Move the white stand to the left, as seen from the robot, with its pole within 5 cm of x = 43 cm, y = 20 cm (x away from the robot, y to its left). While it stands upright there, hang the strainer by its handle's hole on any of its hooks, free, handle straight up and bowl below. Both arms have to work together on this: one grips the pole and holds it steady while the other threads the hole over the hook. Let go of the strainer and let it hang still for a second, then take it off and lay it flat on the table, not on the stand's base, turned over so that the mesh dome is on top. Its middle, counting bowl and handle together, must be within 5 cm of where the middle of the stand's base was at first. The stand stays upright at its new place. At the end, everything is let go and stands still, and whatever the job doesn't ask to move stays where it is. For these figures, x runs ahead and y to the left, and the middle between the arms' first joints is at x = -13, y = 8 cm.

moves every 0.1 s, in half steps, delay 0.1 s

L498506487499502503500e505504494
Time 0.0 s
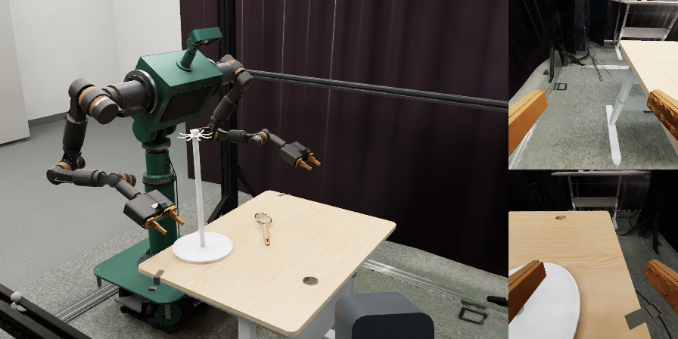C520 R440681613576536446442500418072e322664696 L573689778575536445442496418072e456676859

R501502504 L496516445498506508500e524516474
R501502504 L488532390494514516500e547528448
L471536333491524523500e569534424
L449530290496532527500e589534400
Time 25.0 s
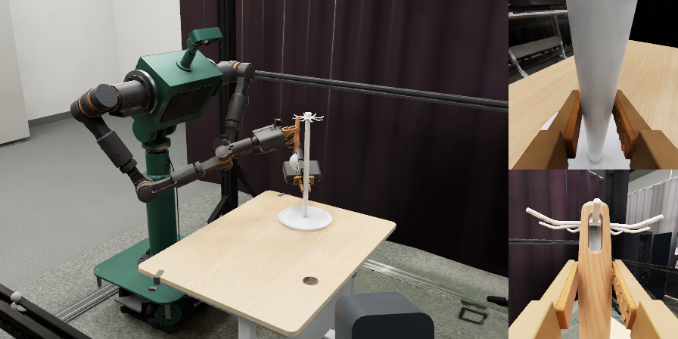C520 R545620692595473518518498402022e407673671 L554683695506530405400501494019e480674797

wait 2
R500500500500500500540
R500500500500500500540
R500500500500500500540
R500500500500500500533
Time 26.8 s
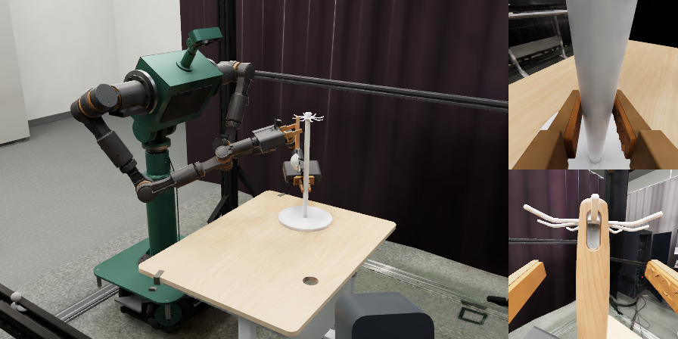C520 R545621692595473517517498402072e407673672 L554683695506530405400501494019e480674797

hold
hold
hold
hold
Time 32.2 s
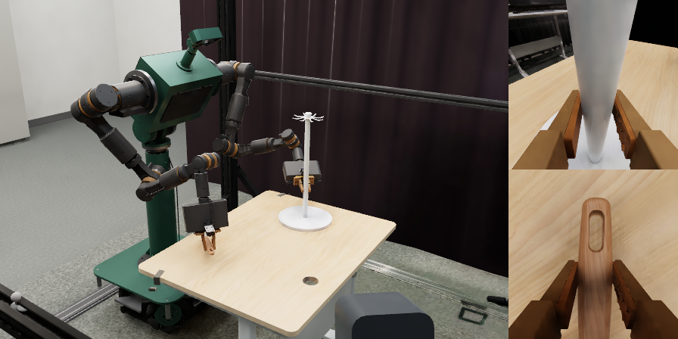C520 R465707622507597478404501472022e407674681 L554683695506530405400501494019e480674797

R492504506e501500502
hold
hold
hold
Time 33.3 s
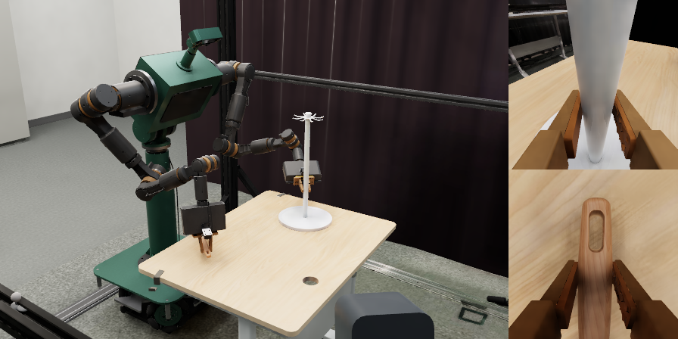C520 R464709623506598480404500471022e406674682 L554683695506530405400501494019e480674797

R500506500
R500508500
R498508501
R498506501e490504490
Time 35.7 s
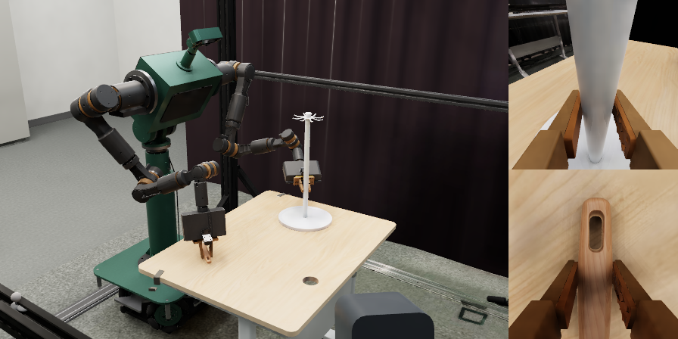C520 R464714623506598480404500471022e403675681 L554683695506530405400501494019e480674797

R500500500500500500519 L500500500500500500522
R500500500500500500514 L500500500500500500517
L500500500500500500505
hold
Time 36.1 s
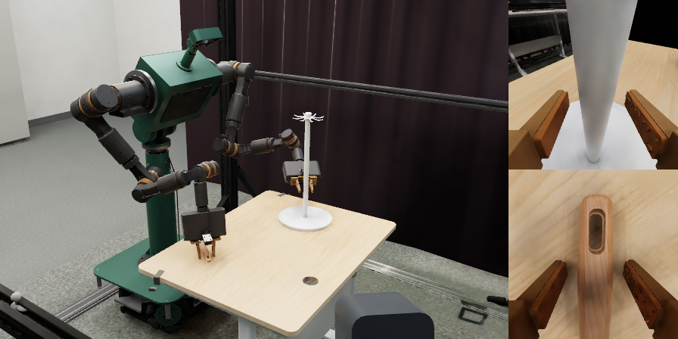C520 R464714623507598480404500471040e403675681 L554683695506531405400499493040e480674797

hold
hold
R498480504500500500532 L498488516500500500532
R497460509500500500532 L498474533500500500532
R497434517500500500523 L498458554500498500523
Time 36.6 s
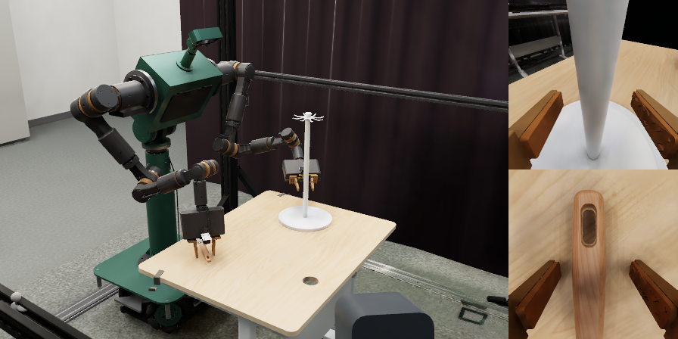C520 R463710625506598480404500472061e405675681 L553680698506530405400500494060e480675798

R496412519500500500511 L497444570500498500511
R498428516 L498454557
R501450512 L498470540
R501474504 L499484520
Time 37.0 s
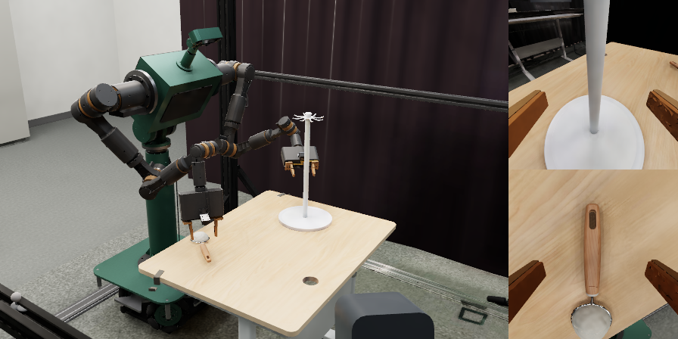C520 R461696628505598481404499472072e410672681 L552671710506531405400500493072e479676801

R503494501 L501496504
hold
hold
hold
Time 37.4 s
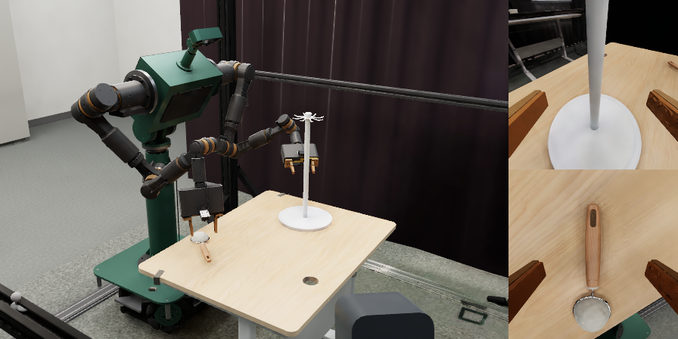C520 R462694628506598480404500472072e411672681 L553670711507531405400500493072e479676801

hold
hold
hold
hold
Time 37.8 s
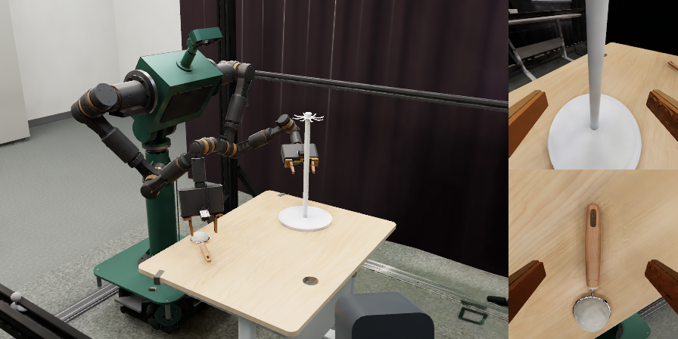C520 R462694628506598480404500472072e411672681 L553670711507531405400500493072e479676801

hold
hold
hold
hold
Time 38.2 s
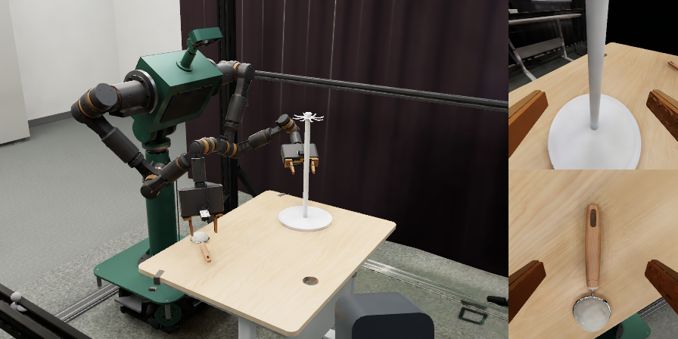C520 R462694628506598480404500472072e411672681 L553670711507531405400500493072e479676801

hold
hold
hold
hold
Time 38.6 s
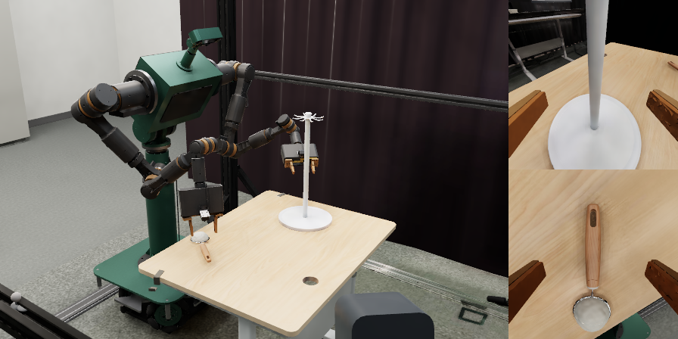C520 R462694628506598480404500472072e411672681 L553670711507531405400500493072e479676801

done
